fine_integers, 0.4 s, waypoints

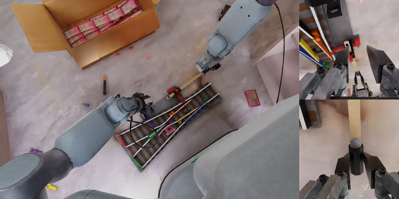R 349 -294 51, 1 -16 -99, 100 5 0, 20. L 353 64 131, 6 -55 -84, 98 -11 14, 25. Camera 151 199 1089, 21 -14 -97, -55 -84 0
34910,-29436,5051,20830,21917,-1669,1997,35272,6369,13092,19910,17147,-4502,2524

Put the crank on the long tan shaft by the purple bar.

34467,-24063,5056,20849,21956,-1650,0,37653,22520,13987,22692,17244,-1118,2546
